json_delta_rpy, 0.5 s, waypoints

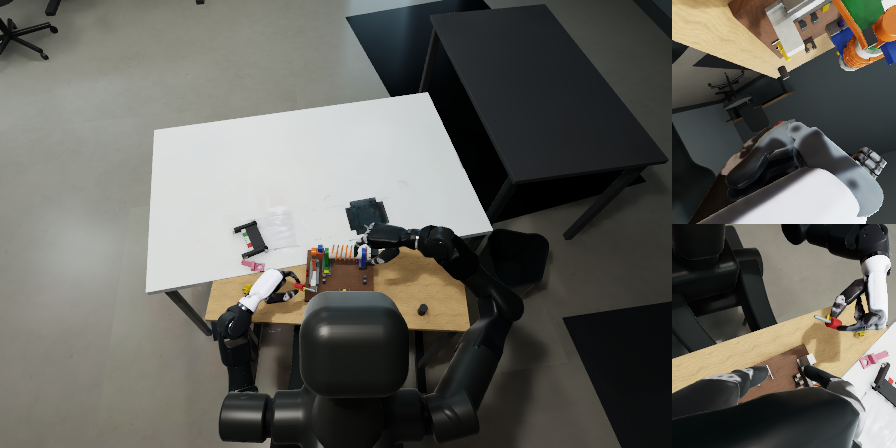R 406 -53 282, -37 51 -78, 44 83 33, 30, tips -22 104 164, -24 155 181, -27 98 112, -47 103 114, -64 103 107. L 380 138 147, -9 -96 -28, 87 -21 45, 19, tips 47 112 157, 49 156 161, 42 111 103, 62 113 95, 77 117 89. Camera -90 27 1272, 52 -1 -85, -1 -100 0

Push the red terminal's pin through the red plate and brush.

{"right": {"position": {"x": 11.9, "y": 69.8, "z": 8.9}, "rotation": {"roll": -1.2, "pitch": -1.9, "yaw": 11.8}, "grip": 0.50, "thumb": {"thumb_x": 0.0, "thumb_y": 0.8, "thumb_z": -0.3}, "index": {"index_x": 0.0, "index_y": -0.6, "index_z": -0.1}, "middle": {"middle_x": 0.0, "middle_y": 0.0, "middle_z": -0.1}}, "left": {"position": {"x": 10.4, "y": -36.7, "z": 36.7}, "rotation": {"roll": -12.0, "pitch": -0.5, "yaw": -13.8}, "grip": 0.00, "thumb": {"thumb_x": 0.0, "thumb_y": -0.1, "thumb_z": 0.0}, "index": {"index_x": 0.0, "index_y": -0.1, "index_z": 0.0}}}
